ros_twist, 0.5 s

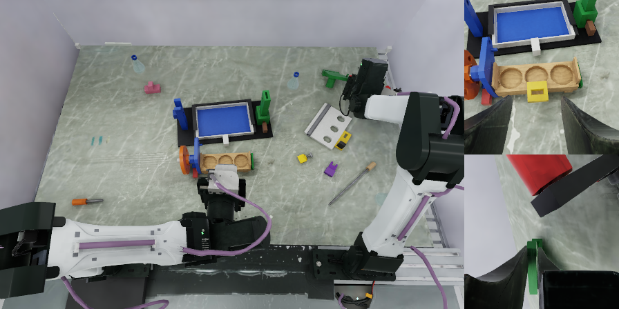R 556 -387 49, 72 -43 -54, -55 13 -83, 10. L 197 21 121, 97 -3 -26, -3 -100 1, 52. Camera 1 -1 720, 39 1 -92, 1 -100 0

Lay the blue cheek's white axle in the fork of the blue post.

right_twist: {linear: {x: 0.000, y: 0.000, z: 0.000}, angular: {x: 0.00, y: 0.00, z: 0.00}}
right_gripper: {position: 0.000}
left_twist: {linear: {x: 0.017, y: -0.009, z: -0.044}, angular: {x: 0.02, y: 0.04, z: 0.04}}
left_gripper: {position: 0.050}
